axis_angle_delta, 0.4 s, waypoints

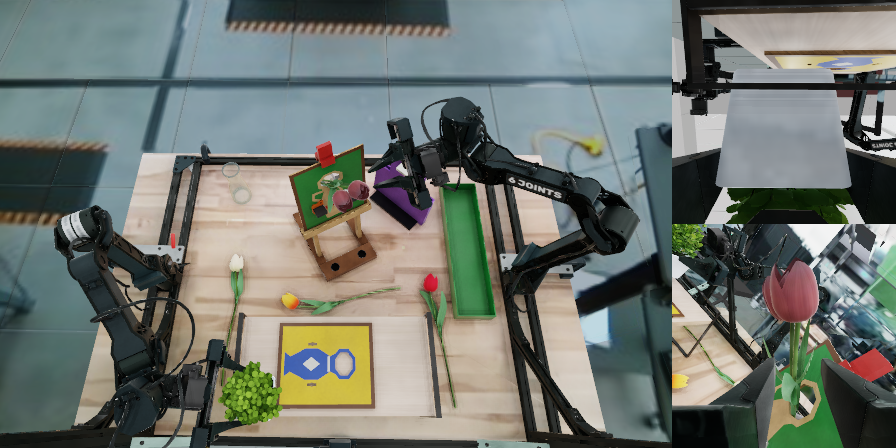R 116 -66 343, -41 91 -5, 68 34 65, 29. L -288 164 229, -4 -99 -14, 100 -4 0, 75. Camera -311 7 1040, 42 1 -91, 1 -100 0

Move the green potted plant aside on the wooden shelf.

right position: 0.3 0.3 0.2; rotation: 0.30 -0.73 0.62 1.5; gripper: 2.8
left position: -0.5 0.5 -2.0; rotation: -0.18 -0.76 -0.63 0.3; gripper: 6.0
